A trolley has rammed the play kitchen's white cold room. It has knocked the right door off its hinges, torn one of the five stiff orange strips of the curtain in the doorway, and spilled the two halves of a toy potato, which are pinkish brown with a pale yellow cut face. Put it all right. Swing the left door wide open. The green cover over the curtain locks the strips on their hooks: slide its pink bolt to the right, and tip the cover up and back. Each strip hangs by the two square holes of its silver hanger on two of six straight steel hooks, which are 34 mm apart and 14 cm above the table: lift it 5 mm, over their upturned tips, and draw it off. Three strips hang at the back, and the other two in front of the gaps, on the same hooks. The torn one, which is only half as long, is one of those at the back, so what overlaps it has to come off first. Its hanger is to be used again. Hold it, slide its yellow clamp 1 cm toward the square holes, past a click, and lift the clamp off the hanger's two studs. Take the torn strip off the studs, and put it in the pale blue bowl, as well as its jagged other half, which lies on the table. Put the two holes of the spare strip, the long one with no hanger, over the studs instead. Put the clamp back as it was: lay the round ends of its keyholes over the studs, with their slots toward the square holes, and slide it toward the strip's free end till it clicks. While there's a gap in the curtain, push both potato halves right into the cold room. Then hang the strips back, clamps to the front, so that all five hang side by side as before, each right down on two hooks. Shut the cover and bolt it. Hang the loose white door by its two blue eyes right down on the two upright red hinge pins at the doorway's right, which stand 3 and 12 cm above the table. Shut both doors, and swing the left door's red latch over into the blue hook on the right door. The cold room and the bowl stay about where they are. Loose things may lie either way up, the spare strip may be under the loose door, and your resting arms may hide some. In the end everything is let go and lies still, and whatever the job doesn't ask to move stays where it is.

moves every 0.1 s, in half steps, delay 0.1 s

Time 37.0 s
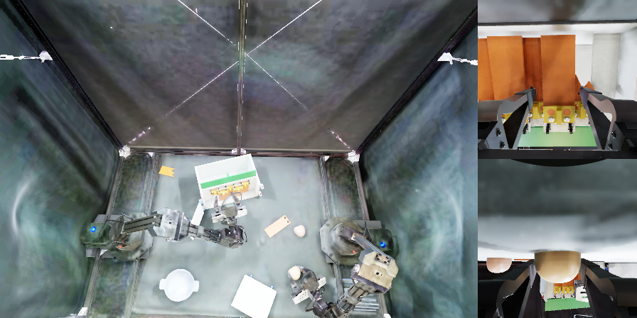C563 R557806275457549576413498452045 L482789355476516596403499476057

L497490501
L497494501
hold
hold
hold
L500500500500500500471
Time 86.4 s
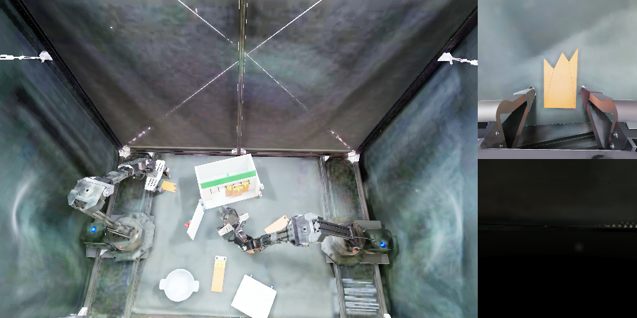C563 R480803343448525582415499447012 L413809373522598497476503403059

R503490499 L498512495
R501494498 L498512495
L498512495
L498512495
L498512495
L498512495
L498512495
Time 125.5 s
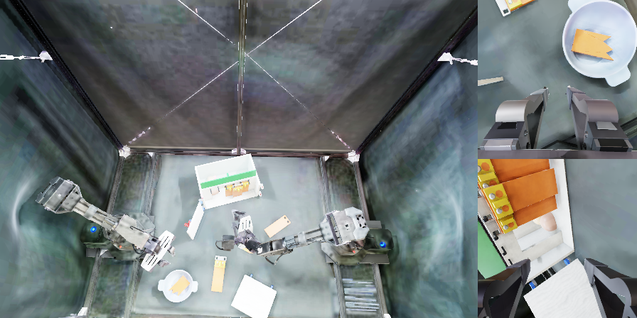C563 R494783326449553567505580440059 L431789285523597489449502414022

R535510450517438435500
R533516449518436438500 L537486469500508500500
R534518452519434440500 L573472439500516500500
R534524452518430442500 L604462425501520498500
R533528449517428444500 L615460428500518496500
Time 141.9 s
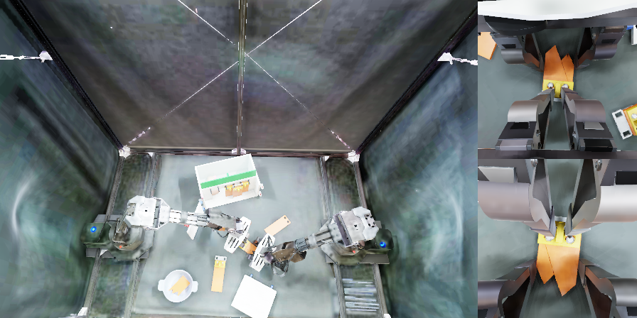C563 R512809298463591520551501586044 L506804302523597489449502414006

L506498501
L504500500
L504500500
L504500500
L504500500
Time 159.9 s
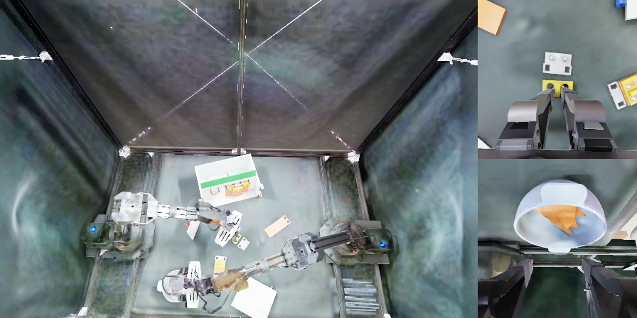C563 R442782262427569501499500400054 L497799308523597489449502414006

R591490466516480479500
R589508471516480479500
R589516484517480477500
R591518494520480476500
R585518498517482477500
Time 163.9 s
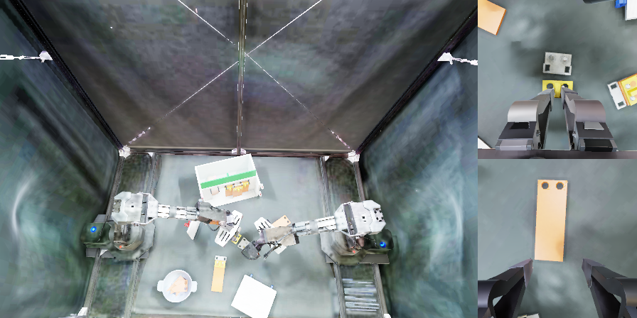C563 R536795313517596521558508419054 L497799308523597489449502414006

R535536519499504479500
R534536516499504479500
R532534517498504481500
R533534515498502481500
R533534515498502481500
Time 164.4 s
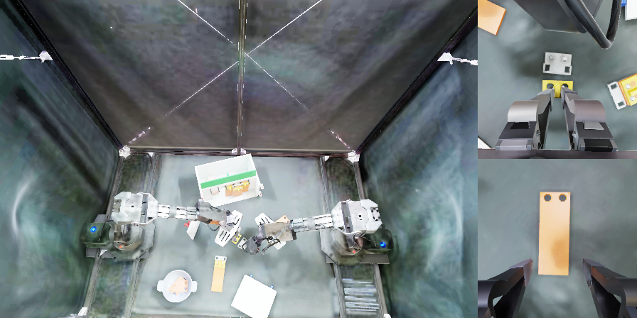C563 R538796317522595521556505417054 L497799308523597489449502414006

R529532509500502482500
R527530504499502484500
R526528501498500486500
R524528500498500486500
R526528501498500486500
R526528501498500486500
R525528498498500486500
R524526500500500487500
R525528498498500486500
R525528498498500486500
R525528498498500486500
R525528498498500486500
R525528498498500486500
R524528500500500487500
R524528500500500487500
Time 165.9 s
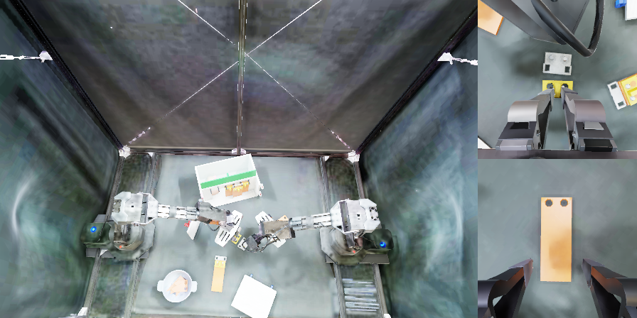C563 R539798318524595520555504417054 L497799308523597489449502414006

R520520500499500488500
R518518500498500490500
R516516499500500491500
R515516501500500491500
R516516499500500491500
R516516499499500493500
R516516499499500493500
R515514501499500493500
R515514501499500493500
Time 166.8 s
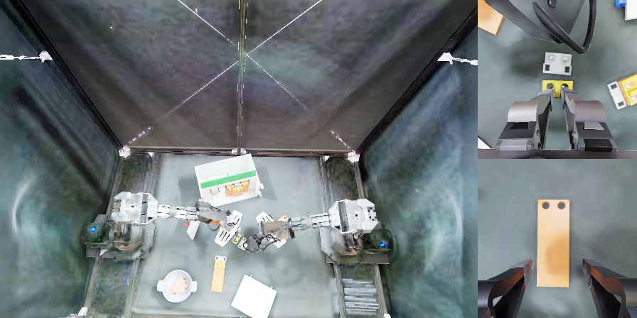C563 R540799318526594520555502417054 L497799308523597489449502414006

R515514501499500493500
R515514501499500493500
R513514500499500493500
R513514500499500493500
R511514501499500493500
R511512501499500493500
R512512499499500493500
R510510498
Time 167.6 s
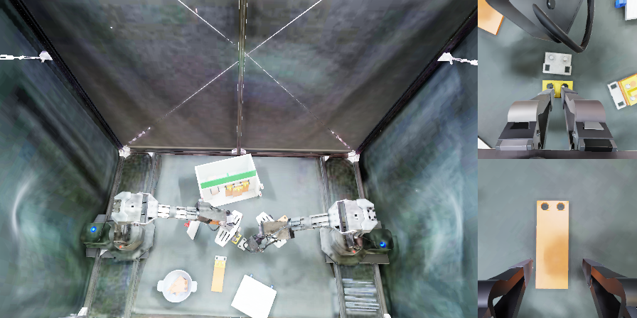C563 R540799318527594520555502416054 L497799308523597489449502414006

R511510501
R509510500
R509510500
R509510500
R509510500
R509510500
R507508499
R506506501
R504504502
hold
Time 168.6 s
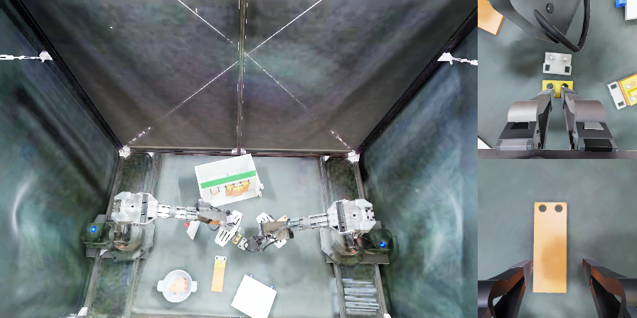C563 R541800318529594520555500416054 L497799308523597489449502414006

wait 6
R503510508500498500506
R506520516500498500506
R505522518
R503520517
R501514512
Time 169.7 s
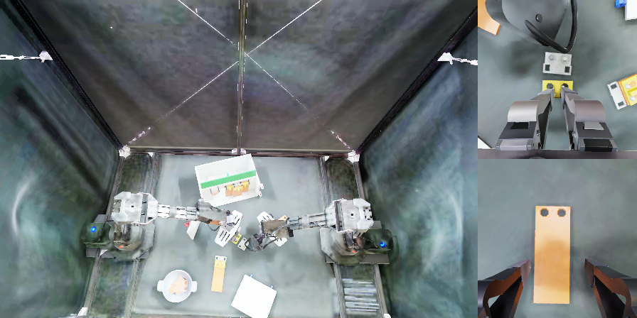C563 R542804321530594519555500417060 L497799308523597489449502414006

R501514507
R498516504
R499518502
R499516502
R499512502
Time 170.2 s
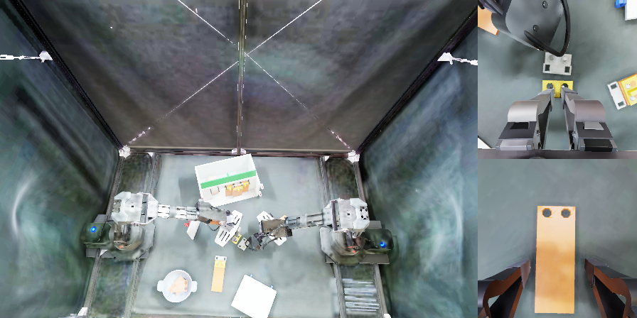C563 R543807322530594519556500417060 L497799308523597489449502414006

R499508502
hold
hold
hold
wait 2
R500500500502500501466
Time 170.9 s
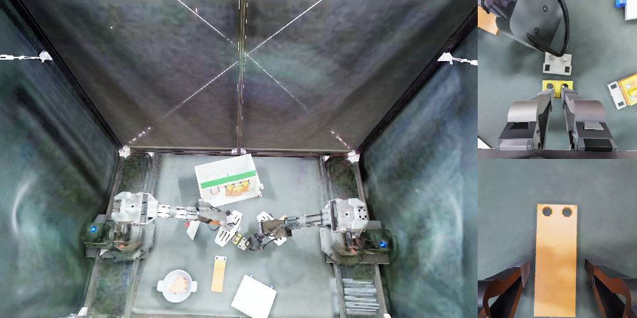C563 R543808322529594520556500417060 L497799308523597489449502414006

R500500500500500500466
R498498499500500500478
R500498500500500500483
R498498499500500500483
R498498499500500500483
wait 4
R496458489500492500490
R496416480499486502490
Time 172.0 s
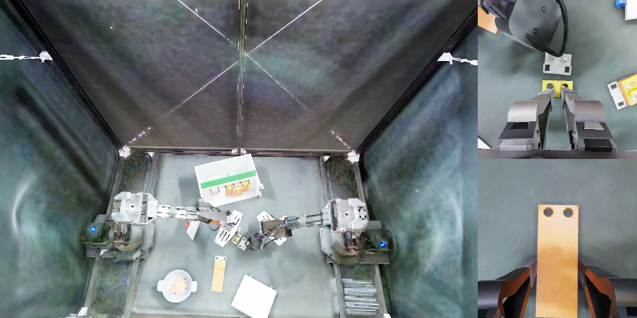C563 R543808322530593520556500417043 L497799308523597489449502414005

R488412459500470504490
R483430441499460506490
R482452434498452504490
R483462437498452504490
R483468443500452504490
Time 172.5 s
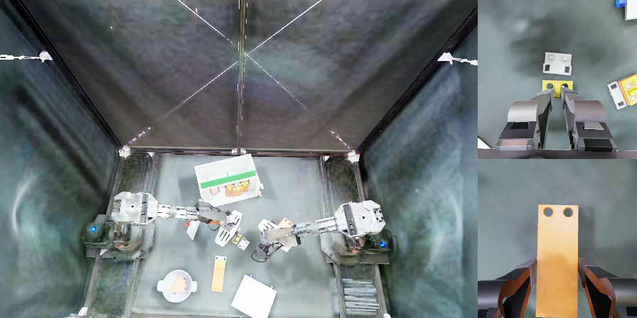C563 R543795313526593526574498433043 L497799308523597489449502414005

R479470446500452504490
R479474450500452504490
R480478453498452504490
R477480456497452505490
R477482456497452505490
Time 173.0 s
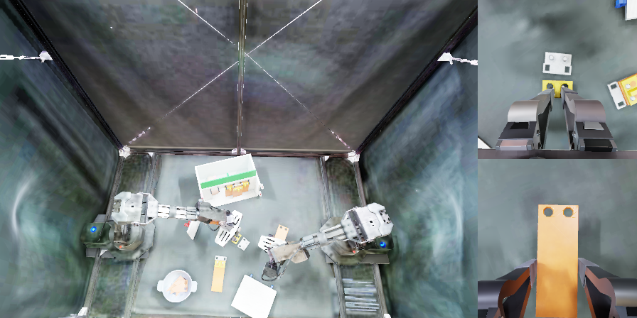C563 R541791303515593533593498463043 L497799308523597489449502414005

R477484460498452504490
R477486460498452504490
R475488464498452504490
R477490465497452505490
R477494469497454505490
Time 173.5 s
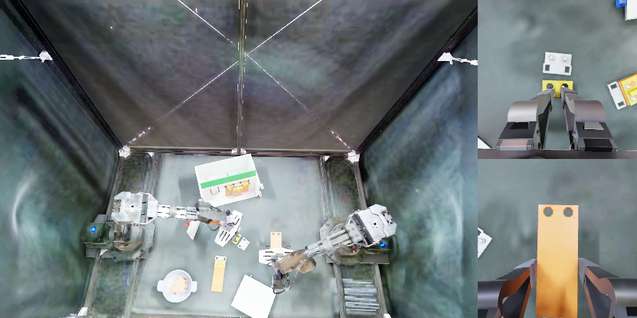C563 R537790295503593536600498497043 L497799308523597489449502414005

R479498470498454504490
R481502475499452502490
R482504476499452502490
R481506480499452502490
R480510482499452502490
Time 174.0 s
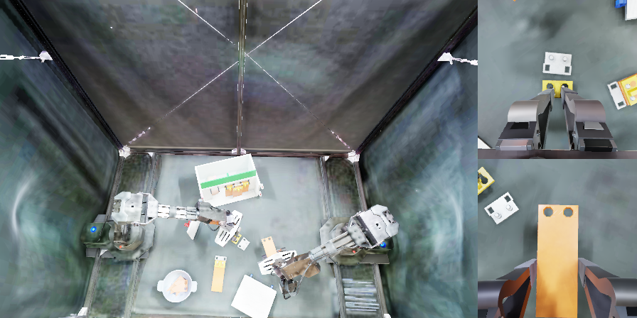C563 R532791290490594534595499532043 L497799308523597489449502414005

R480512486499452502490
R478514490499454502490
R478518494499456502490
R480520500499462502490
R485518504500470500490
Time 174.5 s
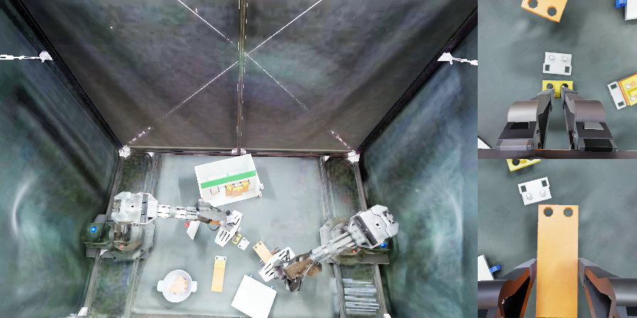C563 R527794288478594528578500562043 L497799308523597489449502414005

R489516506500476500490
R491518505500478500490
R491518505500480500490
R491518505501480498490
R493516506501482498490
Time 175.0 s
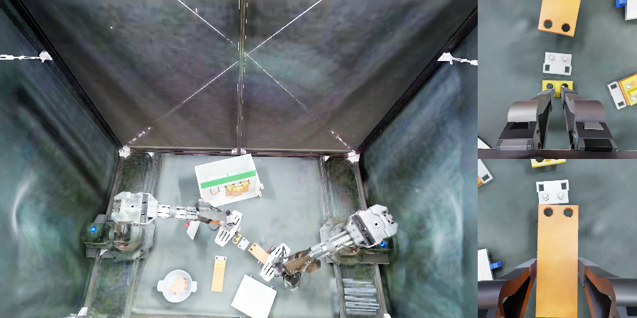C563 R524797289473594523566501575043 L497799308523597489449502414005

R497512505501488498490
R499508502501494498490
R501506503
R502504501
R502504501
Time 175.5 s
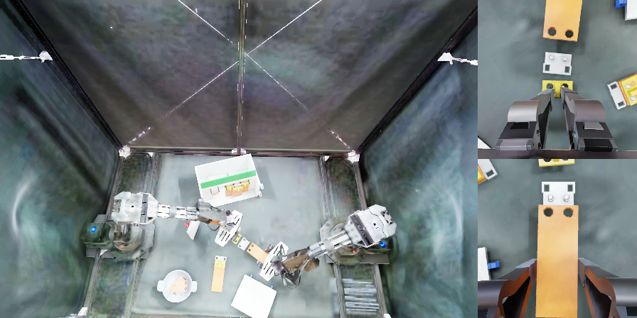C563 R524798289472594521561500579043 L497799308523597489449502414005

R502504501
R502504501
R502504501
R502504501
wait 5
R484502510498500504490
R473504516497498505490
R467506518497498505490
R473502511
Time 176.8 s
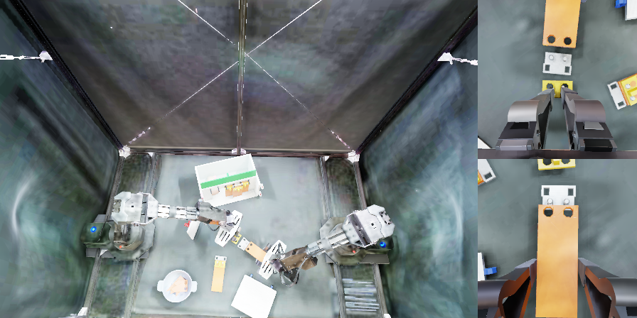C563 R522800291472594521560501580043 L497799308523597489449502414005

R475502506
R476504504
R476504504
R478502505
R484504501
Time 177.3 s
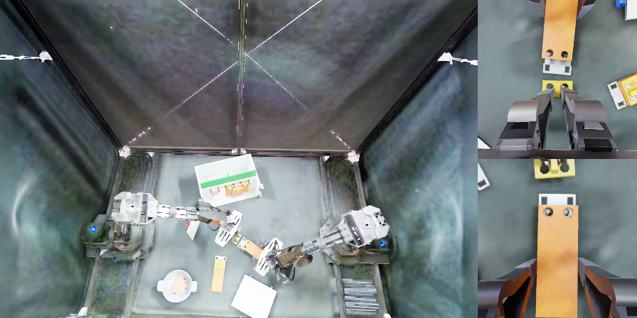C563 R519803294471594520560501580043 L497799308523597489449502414005

R489506499499500502490
R493506497
R493502497
R493498497
R493496497
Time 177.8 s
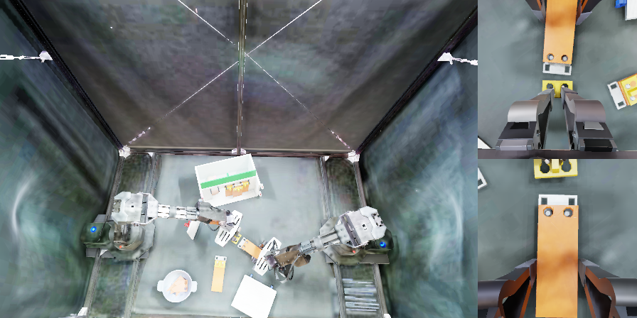C563 R518805294471594520559500581043 L497799308523597489449502414005

R493494497
R493494497
R493494497
R493494497
R493494497
R495494497
R495496497
R496496498
hold
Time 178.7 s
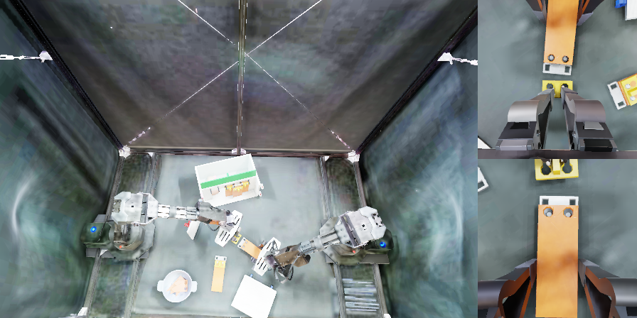C563 R517804294471594520559501580043 L497799308523597489449502414005

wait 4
R501502498501500498490
R502508501502500496490
R504514502503502495490
R505518503503500495490
R506514501
R505512503502500496490
R505512503
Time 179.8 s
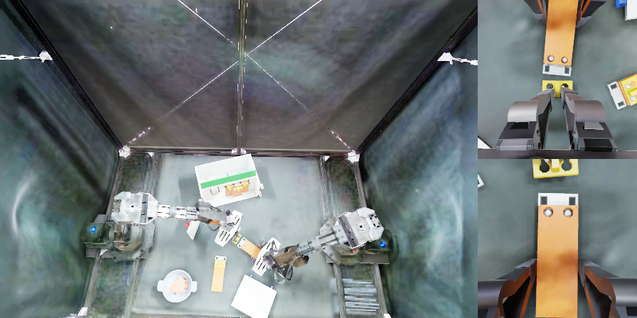C563 R518806294473594521560499580043 L497799308523597489449502414005

R505514503503500495490
R505510503
R504508500
R503504499
R503504499
